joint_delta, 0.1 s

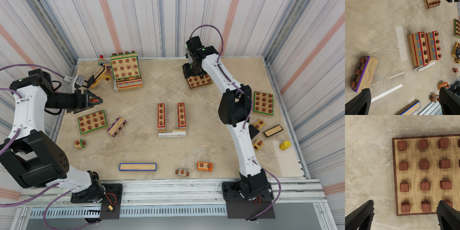R joints 21 147 144 -62 4 7, 559 -110 88, 41 9 -91, 22 -98 0, 62. L joints 22 88 78 -76 48 22, 302 295 217, 34 -66 -67, -15 -74 65, 69. Camera -113 -6 845, 49 0 -87, -2 -100 -1

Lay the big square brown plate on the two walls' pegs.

R475497487557464444501 L500500500500500500501
